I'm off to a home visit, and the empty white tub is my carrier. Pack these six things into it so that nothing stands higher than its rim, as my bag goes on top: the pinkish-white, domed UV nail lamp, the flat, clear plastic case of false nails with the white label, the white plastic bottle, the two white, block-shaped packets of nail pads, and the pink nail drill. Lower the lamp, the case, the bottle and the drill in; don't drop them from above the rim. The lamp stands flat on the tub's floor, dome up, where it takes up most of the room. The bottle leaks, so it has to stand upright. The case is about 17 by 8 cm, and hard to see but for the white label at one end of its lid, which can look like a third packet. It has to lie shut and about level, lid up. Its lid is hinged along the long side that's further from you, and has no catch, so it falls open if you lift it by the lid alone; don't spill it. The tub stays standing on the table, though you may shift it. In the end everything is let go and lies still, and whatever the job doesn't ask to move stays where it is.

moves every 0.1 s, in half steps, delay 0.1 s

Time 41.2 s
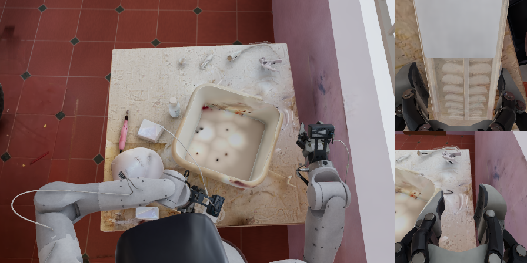C569 R592747351498523597600499502041e586772222 L502802292535593494466506406097e404733282

L500498503500500500485
L500498503500500500486
L500500503502500499486
L498472501
L500444500
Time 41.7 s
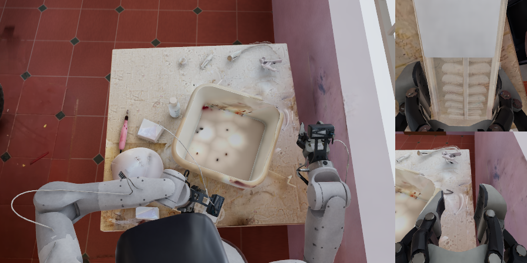C569 R592747351498523597600499502041e586772222 L502802292535594493466506406089e404732282

L504420502
L504414505
L504402505
L504390505
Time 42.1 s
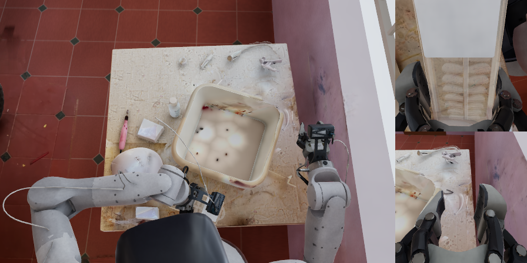C569 R592747351498523597600499502041e586772222 L502787292535594492467505406089e403725285

L502382506
L502382506e499414527
L504428507e500436518
L502474509
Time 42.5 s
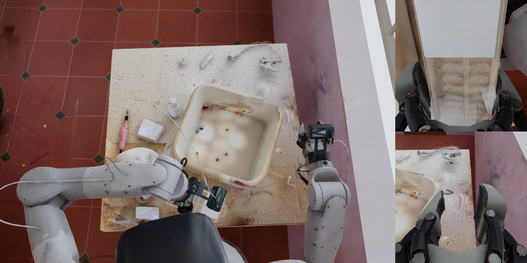C569 R592747351498523597600499502041e586772222 L502766292535593493467505406089e402714289

hold
hold
hold
L515500524
L530498550
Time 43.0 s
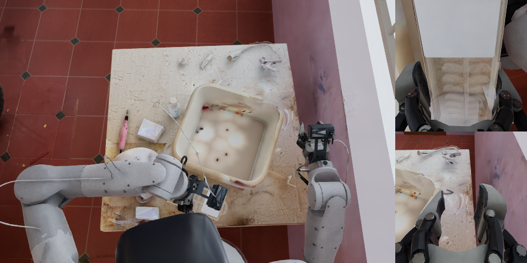C569 R592747351498523597600499502041e586772222 L502764293535593494466507406089e403711290

L538496565e542470524
L538496565e544464523
L535498568
L535498565
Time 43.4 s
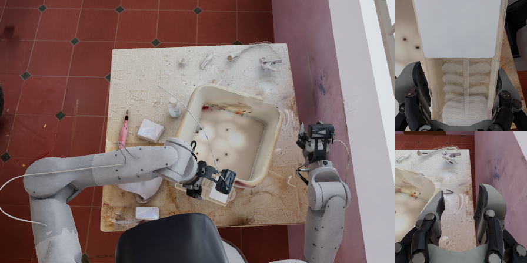C569 R592747351498523597600499502041e586772222 L509764305535593494466507406089e411707293

L538496565
L538496565
L539496564500496500490e556478513
L539496564e557476511
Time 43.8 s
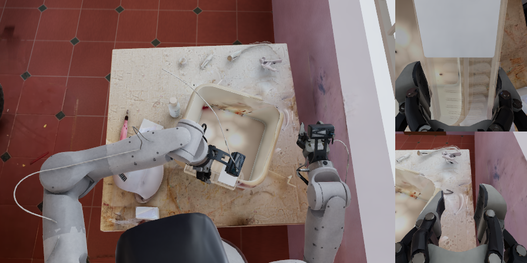C569 R592747351498523597600499502041e586772222 L517763317535593494466506406089e421705296

L536496566
L536498566
L533520559
L528542550
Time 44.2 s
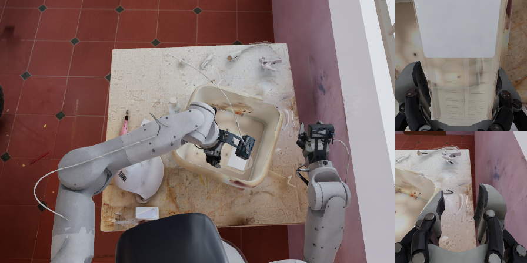C569 R592747351498523597600499502041e586772222 L524763330535593494467507406089e432703298

L518540530
L508550509
L503564503
L499560496
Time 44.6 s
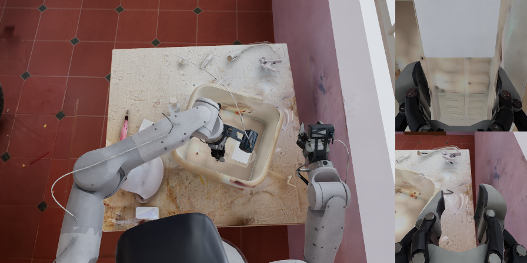C569 R592747351498523597600499502041e586772222 L527772336535593495468507406089e439707297

L500560494
L502568496
L500560494
L500560494e515514495
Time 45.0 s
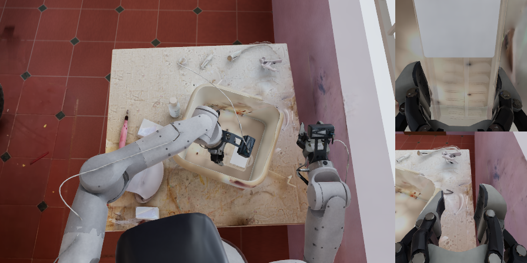C569 R592747351498523597600499502041e586772222 L527784336535593495468507406089e441714296

L502566496e519516494
L494550500
L499538498
L502538499
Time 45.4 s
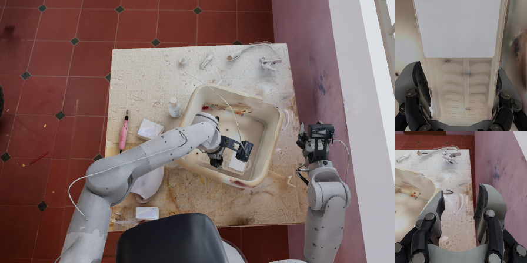C569 R592747351498523597600499502041e586772222 L527795336535593495468507406089e443717295

L500536494
L499524496
L502510499498500501514e508492501
L502506499498500501507e507490502
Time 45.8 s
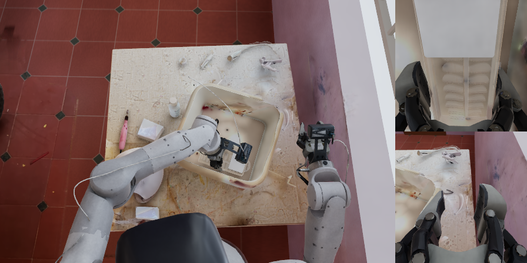C569 R592747351498523597600499502041e586772222 L527800336535593495468507406089e444719294

hold
hold
hold
hold
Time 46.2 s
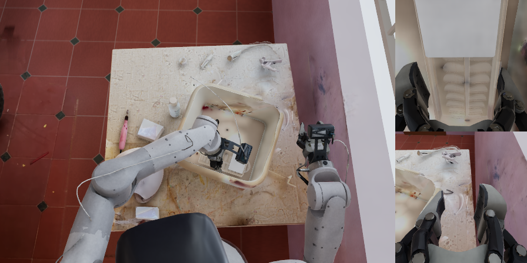C569 R592747351498523597600499502041e586772222 L527801335535594494468506406095e446718294

hold
L500488497489496502500
L500476497477492504500
L501468504477486504500
L500470506480484501500
L499482498489492502464
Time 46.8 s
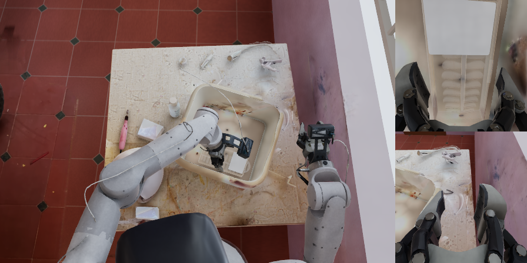C569 R592747351498523597600499502041e586772222 L527796334534592482474491404095e451717293

L493496495495498504464
L495500488497502503476
L494500487496502501494
L495500491
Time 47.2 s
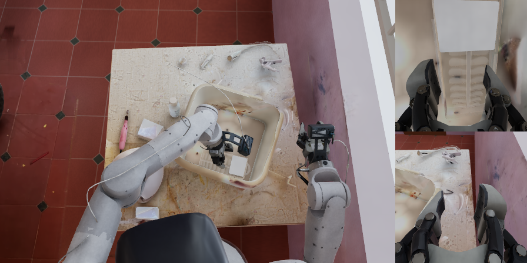C569 R592747351498523597600499502041e586772222 L527795333533592479476487404060e452716293

L496502498
hold
hold
hold
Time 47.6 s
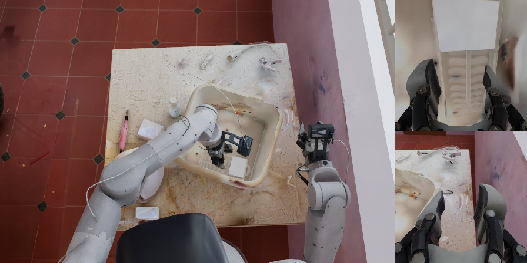C569 R592747351498523597600499502041e586772222 L526795332533592478476486404060e452715294

hold
hold
hold
hold
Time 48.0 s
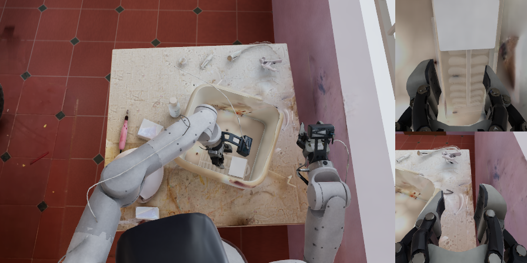C569 R592747351498523597600499502041e586772222 L526795332533592478476485404060e452715294

hold
hold
hold
L494452505504500502495
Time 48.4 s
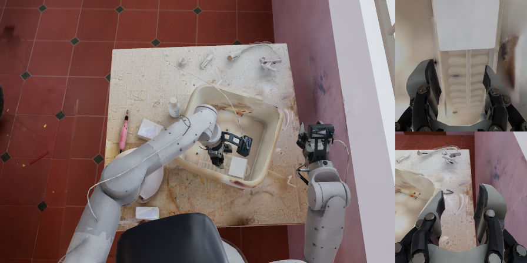C569 R592747351498523597600499502041e586772222 L526795332533592478476485404060e452715294

L489406512507502505495
L487380519510502505500
L489378518511502504500
L470392502511500504500
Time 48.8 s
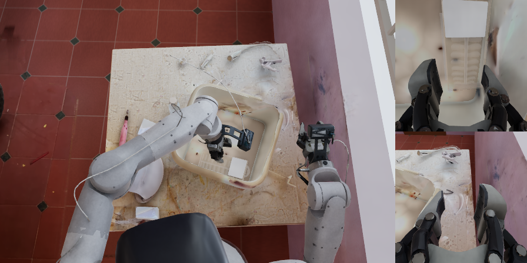C569 R592747351498523597600499502041e586772222 L524778334530594481476488404056e446704296

L453406485510498505500e423444509
L441448466505496506500e413464504
L446480456503496503500
L441498450501496502500
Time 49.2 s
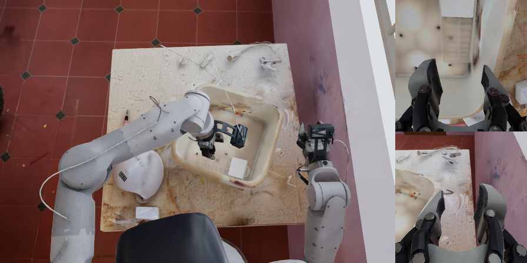C569 R592747351498523597600499502041e586772222 L515763331527595487479492402055e432694298

L460500466
L460500466501498502500
L452500460501496502500
L439500455500496503500
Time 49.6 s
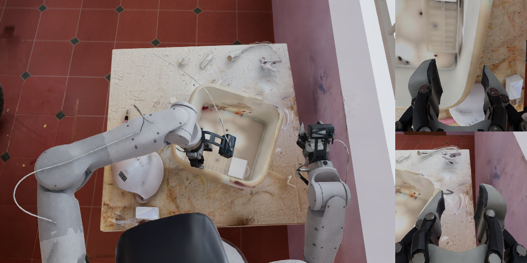C569 R592747351498523597600499502041e586772222 L505763323526596489482493402055e420693296

L460500466e457480487
L460500466501498502500e457478484
L450500461503494503500
L439500455501494504500
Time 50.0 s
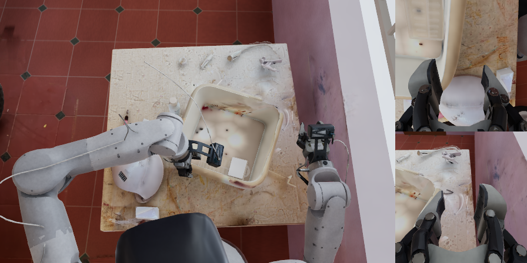C569 R592747351498523597600499502041e586772222 L496763316525596490485493401055e409690293

L460500466
L458500467501496502500
L449500459
L439500455501494502500
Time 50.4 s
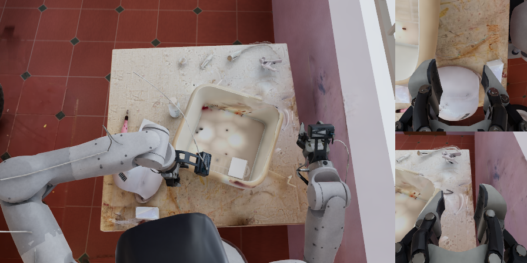C569 R592747351498523597600499502041e586772222 L486763309524597491488494401055e399688288

L461500467
L461500467500498503500
L449500459500496503500
L439500455503494503500
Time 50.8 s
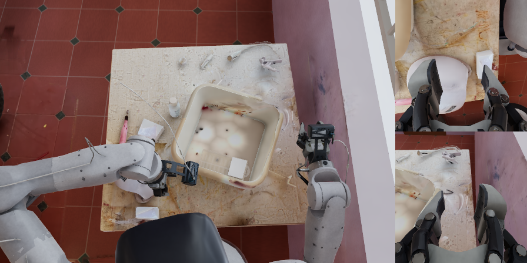C569 R592747351498523597600499502041e586772222 L477763301523597492491494401055e390688282

L460500469
L460502466500496503500
L449504459500494503500
L441506453501494502500
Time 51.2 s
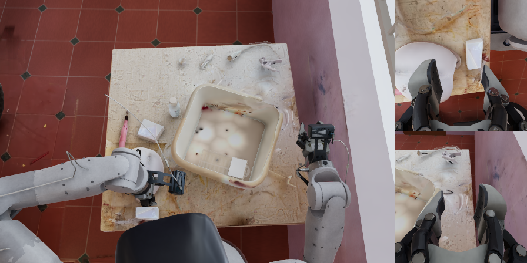C569 R592747351498523597600499502041e586772222 L467763294521597494495495400055e381688274

L461504467
L476528476501498502500
L479554479504498502500
L479564470501496502500
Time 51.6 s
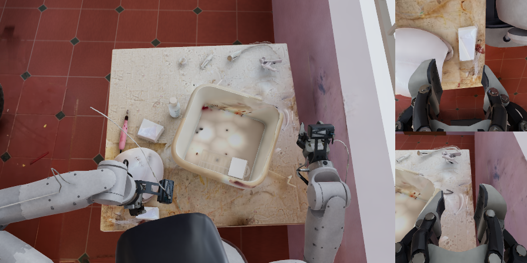C569 R592747351498523597600499502041e586772222 L459767290520598498497498400055e375689266

L486540475
L498534486
L503536495502500499500
L503538495
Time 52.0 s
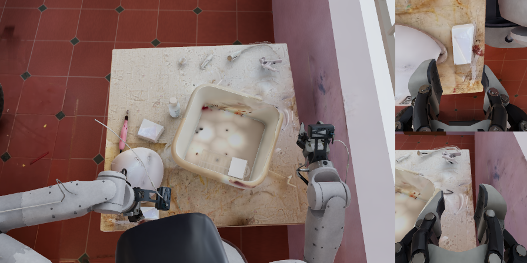C569 R592747351498523597600499502041e586772222 L457776287520598499498500400055e373693264

L503532495
L502526496500498500500
L500520497
L502516496
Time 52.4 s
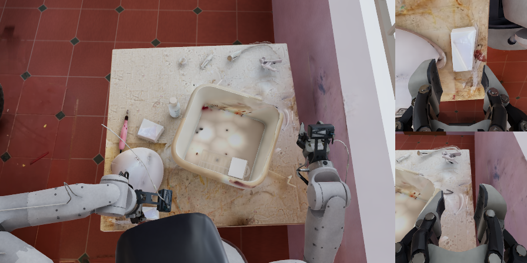C569 R592747351498523597600499502041e586772222 L458781286520598500498500400055e374696266

L503514497
L502514499502500499500
L502514499
L502512496
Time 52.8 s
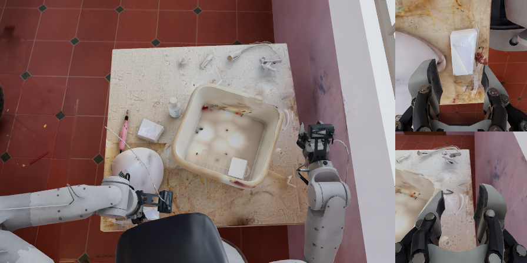C569 R592747351498522597600499502041e586772222 L458784286520598501498501400055e374697266

L500508497
hold
hold
hold
